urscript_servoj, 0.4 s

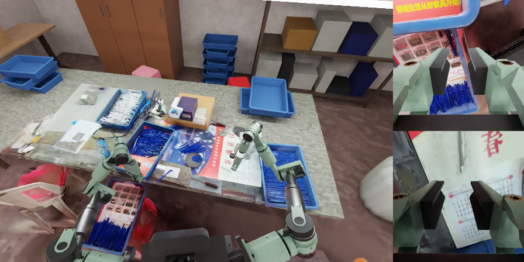R joints 157 -61 -106 -89 61 132 -8, 488 -316 106, 10 5 -99, 82 -58 5, 29. L joints 23 77 -59 -96 -67 131 -43, 459 282 115, -1 0 -100, -53 -85 1, 21. Camera -127 -47 1181, 65 -4 -76, -9 -100 -3
servoj([2.7442, -1.0611, -1.8578, -1.5493, 1.0641, 2.3047, -0.1415]) # right
rq_move(159) # right
servoj([0.3937, 1.3402, -1.0294, -1.6732, -1.1746, 2.2925, -0.7442]) # left
rq_move(185) # left

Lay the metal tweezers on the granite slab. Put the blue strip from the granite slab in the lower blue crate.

servoj([2.8240, -1.1654, -1.9242, -1.3294, 0.9732, 2.2605, -0.2723]) # right
rq_move(183) # right
servoj([0.2725, 1.4674, -0.8757, -1.4491, -1.1323, 2.1505, -0.4708]) # left
rq_move(180) # left
